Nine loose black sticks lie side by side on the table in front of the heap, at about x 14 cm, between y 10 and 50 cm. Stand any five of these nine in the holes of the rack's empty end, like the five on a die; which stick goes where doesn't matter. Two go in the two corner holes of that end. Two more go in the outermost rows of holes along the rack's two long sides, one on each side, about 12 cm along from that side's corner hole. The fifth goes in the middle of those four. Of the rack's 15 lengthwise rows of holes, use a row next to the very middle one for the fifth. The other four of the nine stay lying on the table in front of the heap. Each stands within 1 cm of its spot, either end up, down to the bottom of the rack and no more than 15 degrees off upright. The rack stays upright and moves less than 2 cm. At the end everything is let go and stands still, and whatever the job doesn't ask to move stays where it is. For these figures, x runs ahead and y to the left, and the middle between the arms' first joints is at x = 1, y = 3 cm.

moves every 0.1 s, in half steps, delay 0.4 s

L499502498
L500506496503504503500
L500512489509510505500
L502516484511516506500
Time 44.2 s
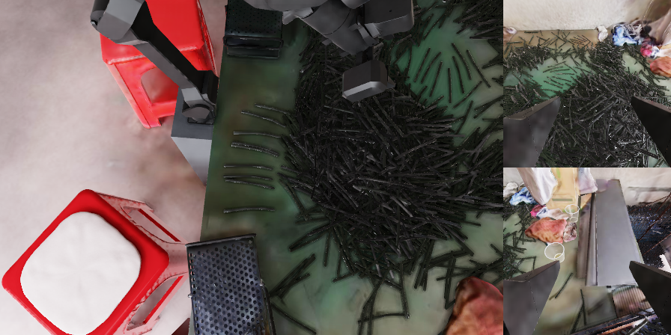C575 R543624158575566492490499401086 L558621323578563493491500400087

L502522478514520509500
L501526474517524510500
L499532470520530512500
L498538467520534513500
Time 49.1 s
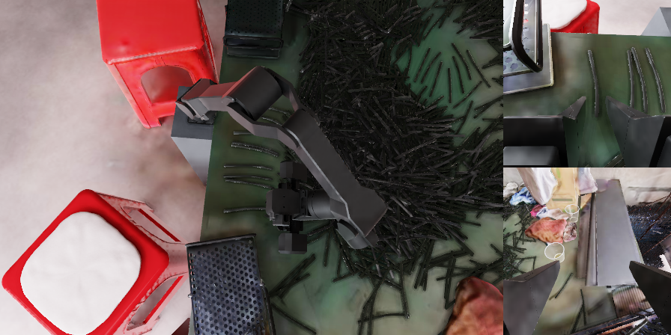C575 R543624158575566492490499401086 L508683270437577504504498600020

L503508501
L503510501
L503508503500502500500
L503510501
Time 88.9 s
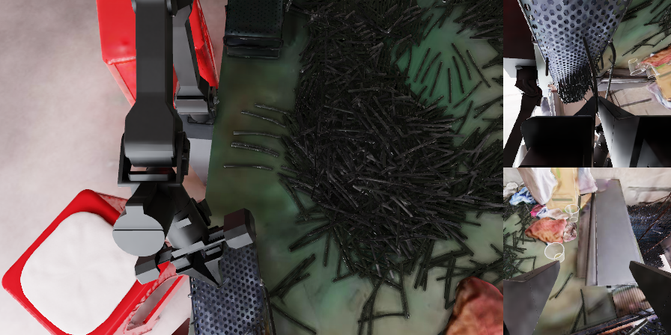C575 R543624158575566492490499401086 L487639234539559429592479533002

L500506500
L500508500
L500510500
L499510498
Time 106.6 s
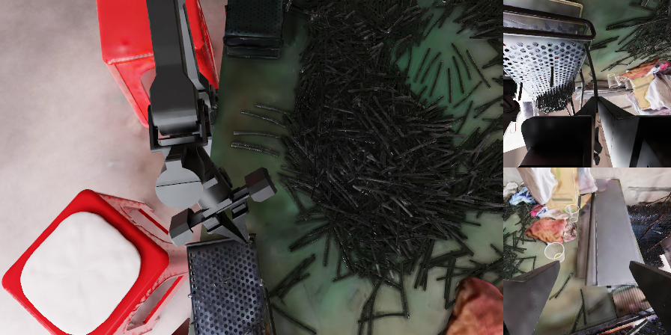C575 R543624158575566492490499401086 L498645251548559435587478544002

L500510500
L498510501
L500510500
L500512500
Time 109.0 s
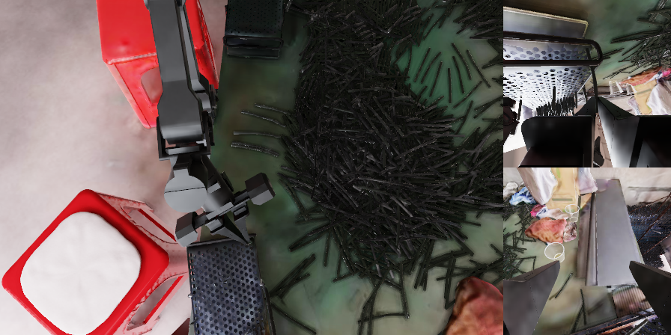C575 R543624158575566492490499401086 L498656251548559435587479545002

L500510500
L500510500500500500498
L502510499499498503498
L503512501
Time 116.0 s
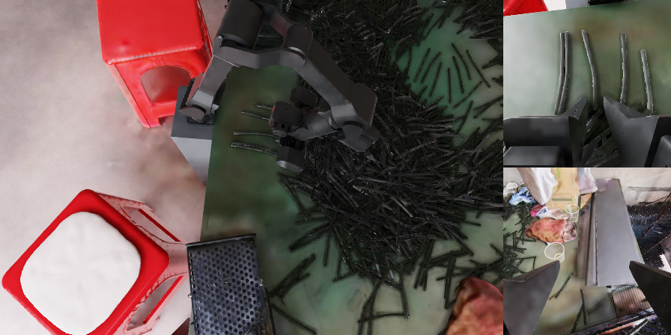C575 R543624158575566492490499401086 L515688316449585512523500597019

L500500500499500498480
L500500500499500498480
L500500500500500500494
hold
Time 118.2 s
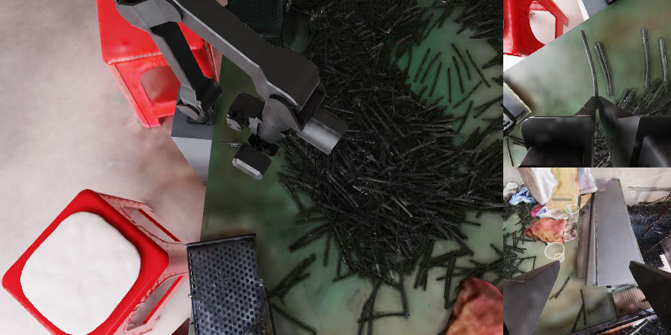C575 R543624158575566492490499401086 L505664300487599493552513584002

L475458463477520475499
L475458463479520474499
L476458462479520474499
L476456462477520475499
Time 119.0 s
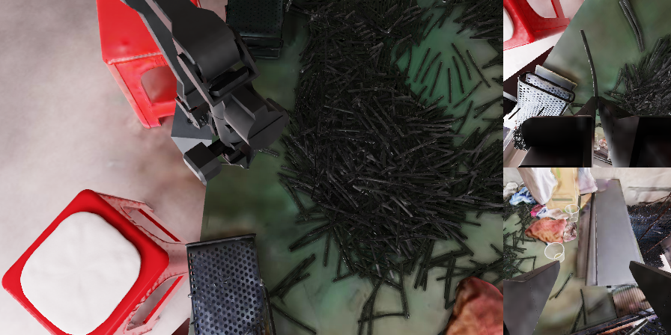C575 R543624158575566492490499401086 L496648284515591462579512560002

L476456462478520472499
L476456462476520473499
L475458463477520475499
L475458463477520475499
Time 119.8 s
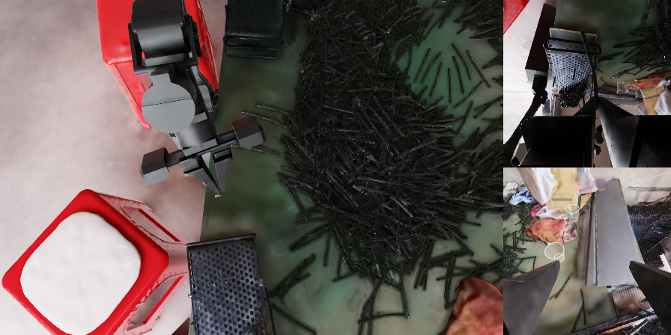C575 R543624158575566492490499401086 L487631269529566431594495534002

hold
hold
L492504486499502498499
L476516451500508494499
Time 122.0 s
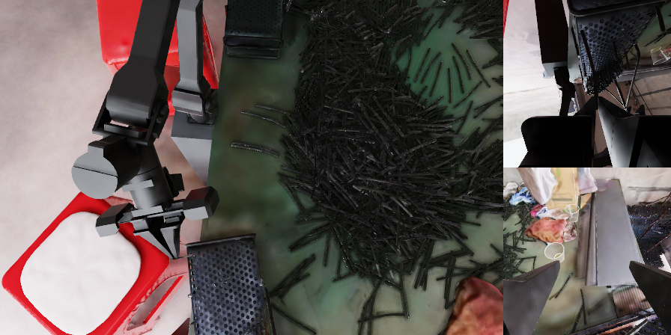C575 R543624158575566492490499401086 L468639245525553419596478515002

L498510501
L498510501
L499508498
L499510498
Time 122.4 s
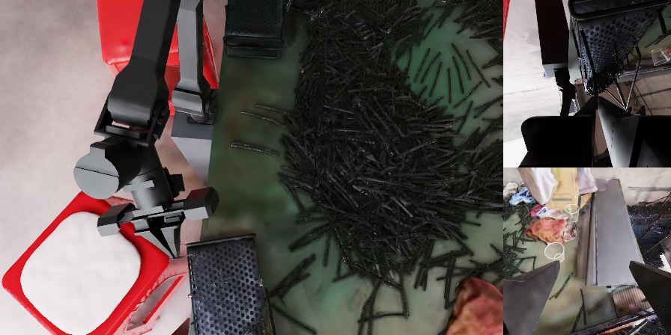C575 R543624158575566492490499401086 L468640245524553419596478515002

L500508500
L500510500
L500510500
L500510500
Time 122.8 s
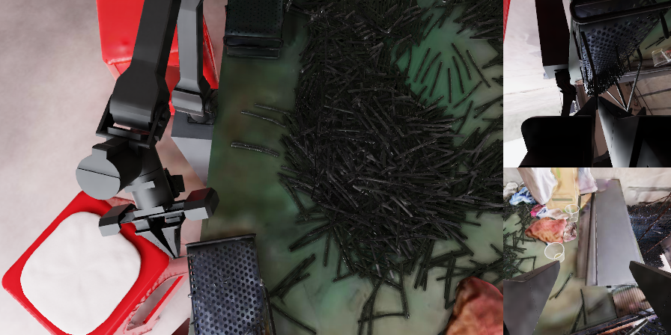C575 R543624158575566492490499401086 L468642245524553419596478514002

L500510500
L498512501
L498510501
L500508500
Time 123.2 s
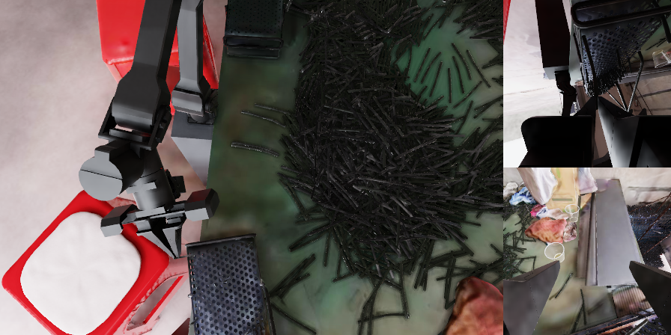C575 R543624158575566492490499401086 L468644245524553419596478514002

L502510499
L500510500
L500510500
L500510500
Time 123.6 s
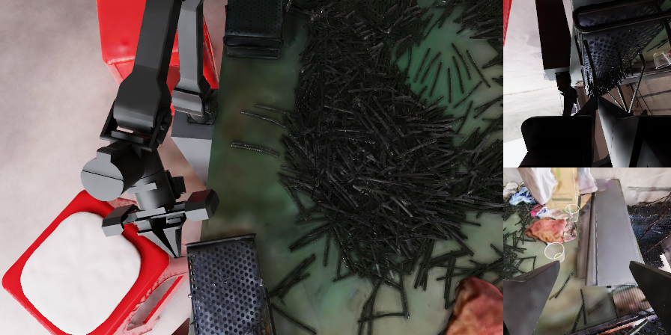C575 R543624158575566492490499401086 L468645245524553419596478514002

L502512499
L500510500498502501499
L500508500
L500508500
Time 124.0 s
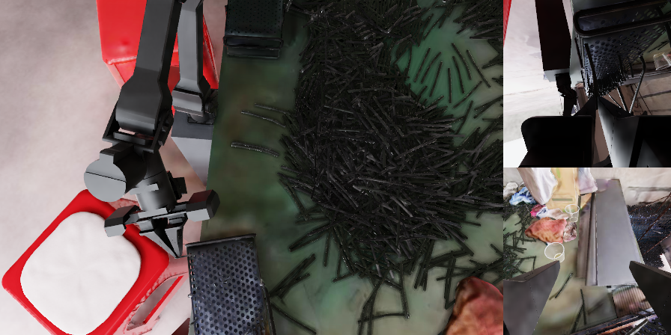C575 R543624158575566492490499401086 L468647245525553419596478515002

L500508500
L500510500
L500510500
L500510500
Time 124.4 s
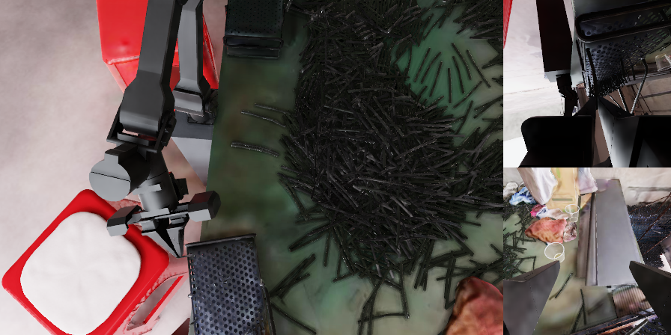C575 R543624158575566492490499401086 L468649245524552418597479514002

L498510501
L498510501
L501510502
L500510500
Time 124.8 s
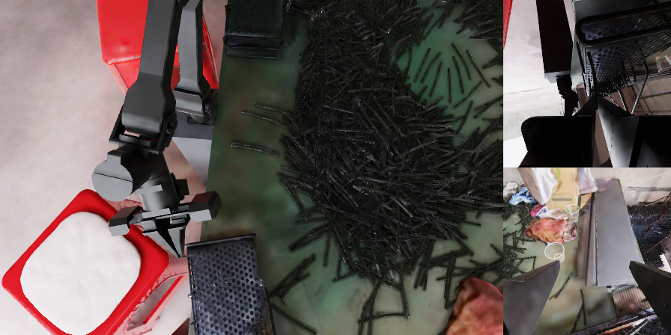C575 R543624158575566492490499401086 L468651245524552418597479514002

L500510500
L500510500
L500508500
L500508500
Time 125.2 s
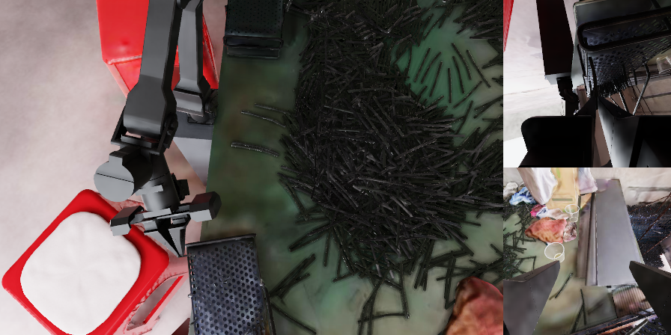C575 R543624158575566492490499401086 L468652245523552418597478514002

L500510500
L500512500
L500510500
L500510500
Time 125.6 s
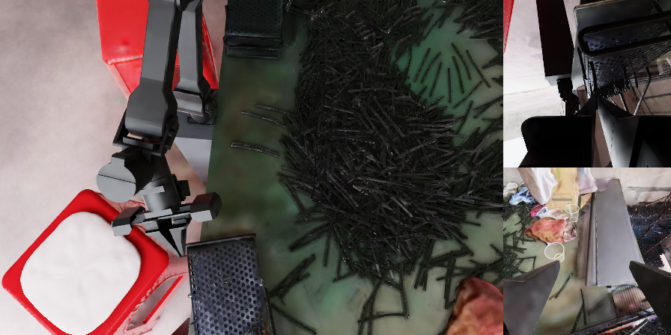C575 R543624158575566492490499401086 L468654245524552418597478514002

L502508499
L502510499
L500510500
L498510501
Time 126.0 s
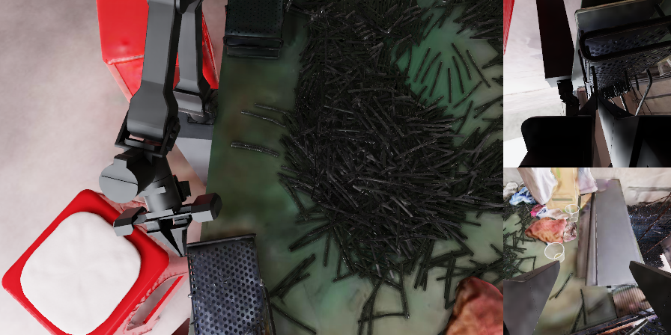C575 R543624158575566492490499401086 L468656245524552418597478514002

L500512500
L500510500498500501499
L500508500
hold
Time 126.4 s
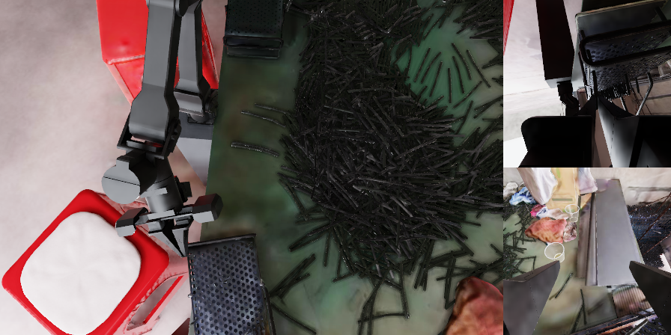C575 R543624158575566492490499401086 L468658245524552418597479514002

hold
hold
hold
L500500500500500500514
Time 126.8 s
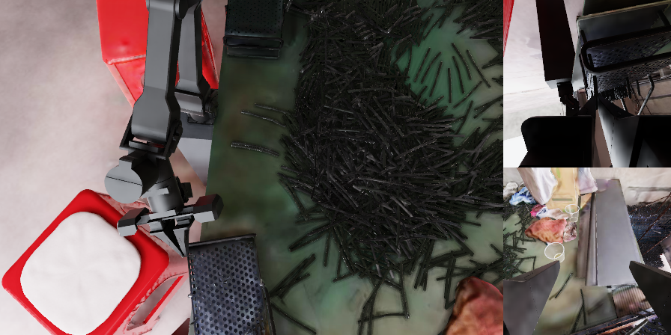C575 R543624158575566492490499401086 L468659245524552418597479514002

L500500500500500500511
L500500500500500500509
hold
hold
hold
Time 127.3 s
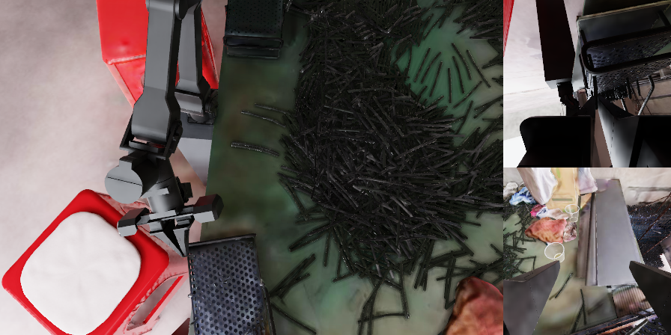C575 R543624158575566492490499401086 L468659245524552418597479514010

hold
L499480503
L500460504
L495434515501502502514
L493420526501504502514
L490420534501504504520
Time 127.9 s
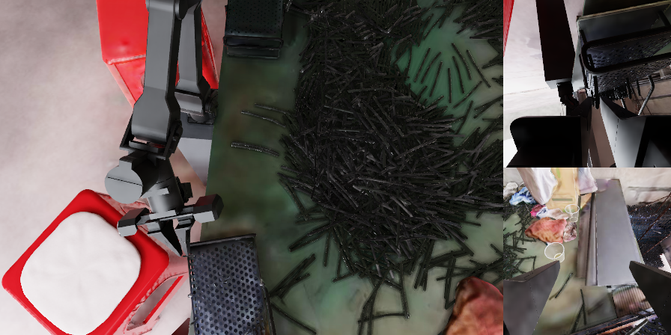C575 R543624158575566492490499401086 L468659245524552418597479514010

L489432537501504504514
L494462522501502502507
L498488507
hold
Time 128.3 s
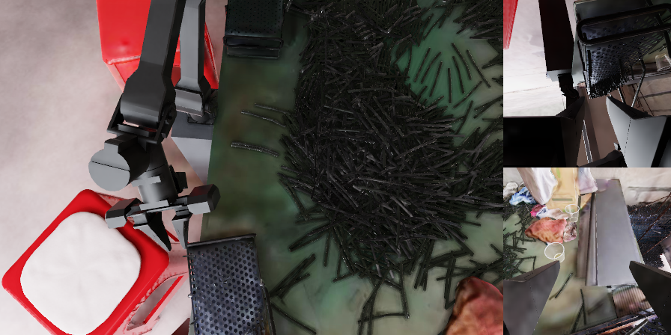C575 R543624158575566492490499401086 L467646248522552418597480513030

hold
hold
hold
hold
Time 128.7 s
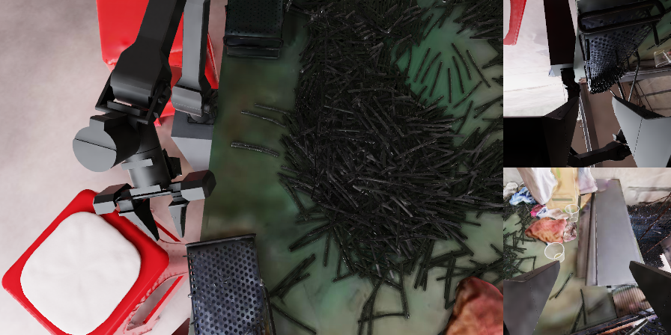C575 R543624158575566492490499401086 L466639252520553417597481511041

hold
hold
hold
hold
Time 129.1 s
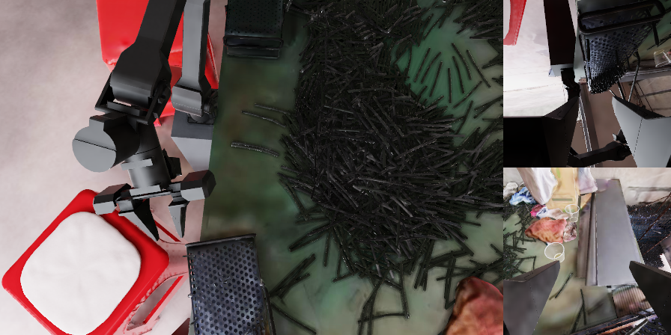C575 R543624158575566492490499401086 L466639252520553417597481511041

hold
hold
hold
hold
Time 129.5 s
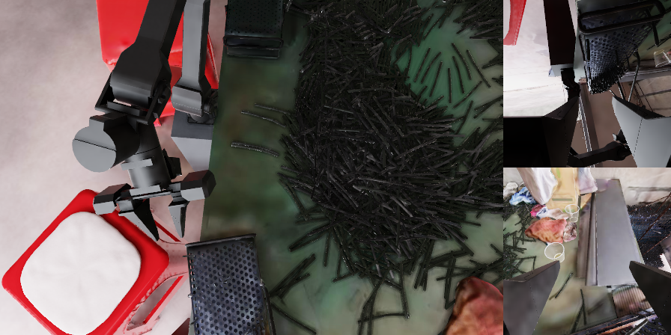C575 R543624158575566492490499401086 L466639252520553417597481511041

hold
hold
hold
hold
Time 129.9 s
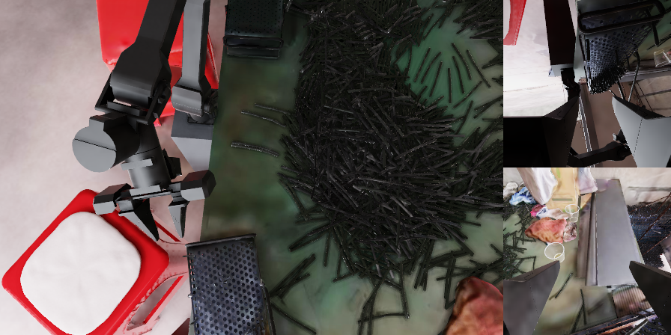C575 R543624158575566492490499401086 L466639252520553417597481511041

done
